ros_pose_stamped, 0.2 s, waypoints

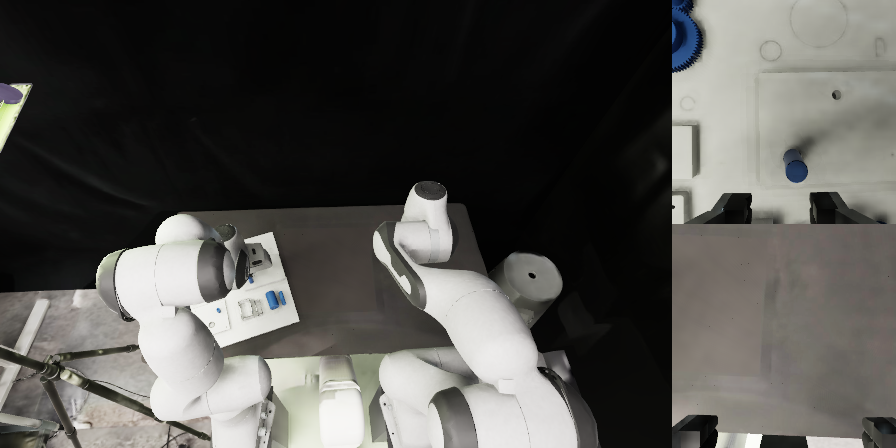R 331 -251 311, 1 -1 -100, 2 -100 1, 78. L 398 262 90, 3 -1 -100, 26 -97 2, 32. Camera -178 -7 1208, 57 -4 -82, -6 -100 1
right_pose: {position: {x: 0.3305, y: -0.2506, z: 0.3108}, orientation: {x: 1.000, y: 0.009, z: 0.004, w: 0.003}}
right_gripper: {position: 0.0780}
left_pose: {position: {x: 0.3983, y: 0.2623, z: 0.0898}, orientation: {x: 0.991, y: 0.132, z: 0.016, w: 0.007}}
left_gripper: {position: 0.0316}

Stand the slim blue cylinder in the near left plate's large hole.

left_pose: {position: {x: 0.4111, y: 0.2532, z: 0.0763}, orientation: {x: 0.990, y: 0.141, z: 0.000, w: 0.000}}
left_gripper: {position: 0.0324}
